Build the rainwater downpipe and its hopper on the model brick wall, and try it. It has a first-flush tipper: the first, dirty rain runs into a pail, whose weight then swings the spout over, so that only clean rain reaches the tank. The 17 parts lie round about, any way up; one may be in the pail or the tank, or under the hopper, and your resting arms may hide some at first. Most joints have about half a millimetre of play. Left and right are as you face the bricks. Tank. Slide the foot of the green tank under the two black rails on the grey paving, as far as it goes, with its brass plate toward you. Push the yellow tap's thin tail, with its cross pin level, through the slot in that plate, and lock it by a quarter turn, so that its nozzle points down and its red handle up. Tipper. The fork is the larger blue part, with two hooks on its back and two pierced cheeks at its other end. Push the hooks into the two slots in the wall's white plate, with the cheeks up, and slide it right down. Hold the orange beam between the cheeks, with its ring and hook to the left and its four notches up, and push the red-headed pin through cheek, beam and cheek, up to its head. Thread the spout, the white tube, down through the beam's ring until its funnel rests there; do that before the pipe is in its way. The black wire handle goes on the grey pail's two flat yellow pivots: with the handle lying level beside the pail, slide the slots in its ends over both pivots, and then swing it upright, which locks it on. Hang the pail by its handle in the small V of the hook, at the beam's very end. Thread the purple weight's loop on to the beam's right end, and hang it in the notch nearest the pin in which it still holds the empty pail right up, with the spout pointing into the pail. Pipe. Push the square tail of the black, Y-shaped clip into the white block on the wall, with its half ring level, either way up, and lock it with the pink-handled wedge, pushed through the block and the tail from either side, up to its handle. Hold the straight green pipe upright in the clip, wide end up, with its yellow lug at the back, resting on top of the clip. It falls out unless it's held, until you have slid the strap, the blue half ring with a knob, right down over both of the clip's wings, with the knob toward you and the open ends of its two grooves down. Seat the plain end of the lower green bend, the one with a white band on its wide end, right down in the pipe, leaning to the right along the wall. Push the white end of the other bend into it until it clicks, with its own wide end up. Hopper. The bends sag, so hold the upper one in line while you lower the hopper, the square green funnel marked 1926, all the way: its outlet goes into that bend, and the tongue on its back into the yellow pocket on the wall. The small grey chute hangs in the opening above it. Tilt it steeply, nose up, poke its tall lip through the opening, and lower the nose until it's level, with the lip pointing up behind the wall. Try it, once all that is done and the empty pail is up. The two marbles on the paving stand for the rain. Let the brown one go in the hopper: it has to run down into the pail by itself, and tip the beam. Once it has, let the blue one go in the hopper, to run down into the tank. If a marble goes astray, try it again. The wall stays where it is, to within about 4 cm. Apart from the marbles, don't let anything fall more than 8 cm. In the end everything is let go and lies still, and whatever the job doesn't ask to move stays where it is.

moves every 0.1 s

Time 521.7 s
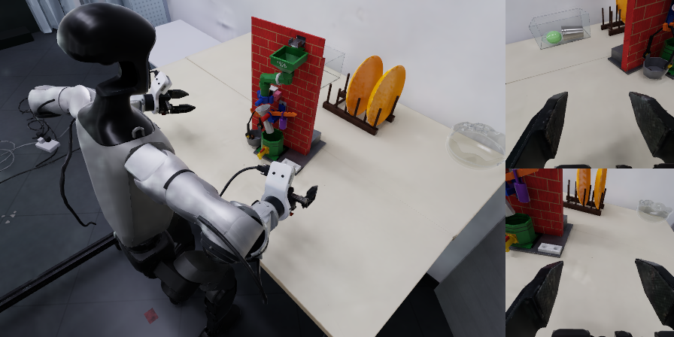C546 R529642374557523579582485445070e496596312 L454642457584526547545515412060e375616417

R498506496499501502500
R498503498
R498502499
hold
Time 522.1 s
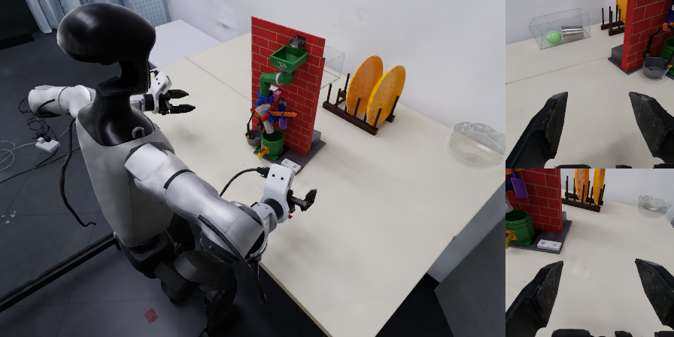C546 R528643373558525578582486444070e496596312 L454642457584526547545515412060e375616417

hold
hold
hold
hold
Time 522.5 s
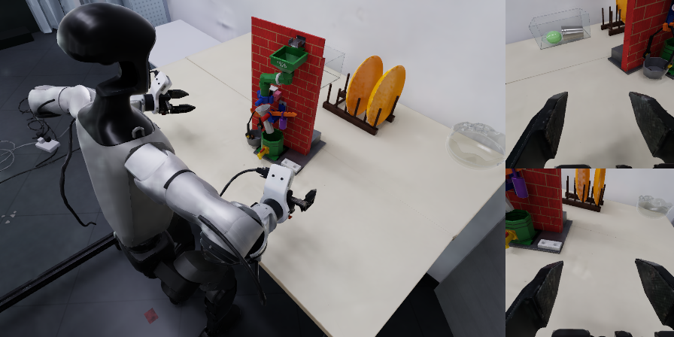C546 R528643373558525578582486444070e496596312 L454642457584526547545515412060e375616417

hold
hold
hold
hold
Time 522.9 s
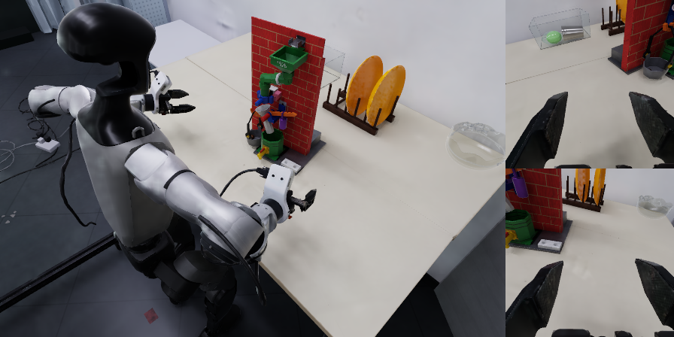C546 R528643373558525578582486444070e496596312 L454642457584526547545515412060e375616417

hold
hold
hold
hold
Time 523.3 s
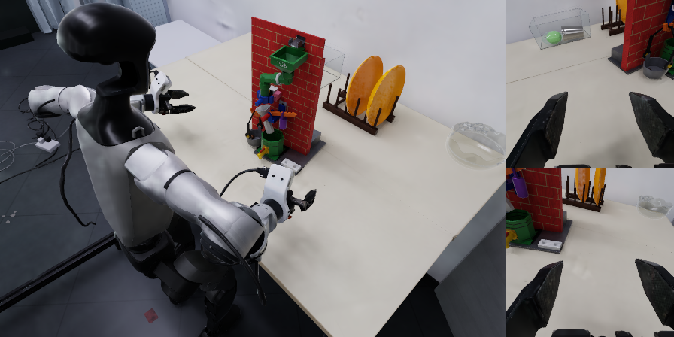C546 R528643373558525578582486444070e496596312 L454642457584526547545515412060e375616417

done
